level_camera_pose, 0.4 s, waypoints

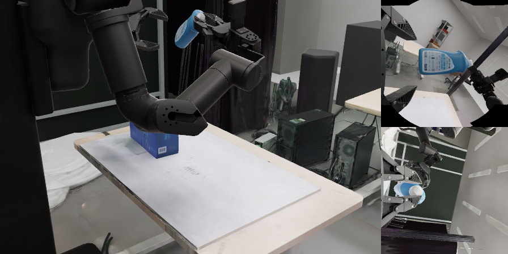R 37 159 1295, -54 -26 80, 84 -18 51, 31. L -78 229 1438, 97 22 -12, -24 76 -60, 108. Camera 669, 0 38 93, 100 0 0
R509540574446474580584482551031 L481557609597522488476576440108

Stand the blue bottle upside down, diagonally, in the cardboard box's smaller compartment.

R509540574446474580584482551016 L497559608597520487476577440108
